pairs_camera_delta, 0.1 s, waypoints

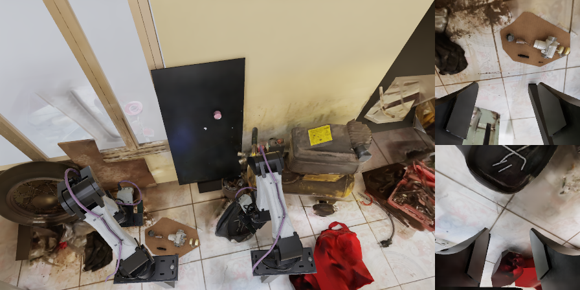R 174 366 1231, -19 34 92, 73 -58 36, 61. L -368 323 1134, 1 15 99, 100 -6 0, 86. Camera 1443, -2 -54 -84

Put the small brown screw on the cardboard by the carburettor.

done
